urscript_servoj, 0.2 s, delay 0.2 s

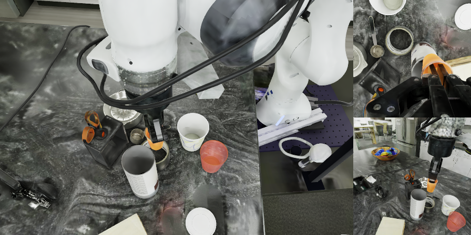R joints 21 -4 12 -102 2 99 20, 451 302 261, 0 2 -100, -20 98 2, 7. Camera 426 573 722, -4 -55 -83, -100 7 0
servoj([0.3749, -0.0768, 0.2030, -1.7882, 0.0266, 1.7296, 0.3525])
rq_move(234)

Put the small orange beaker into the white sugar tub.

servoj([0.3769, 0.0542, 0.2051, -1.6466, -0.0150, 1.7063, 0.3117])
rq_move(203)
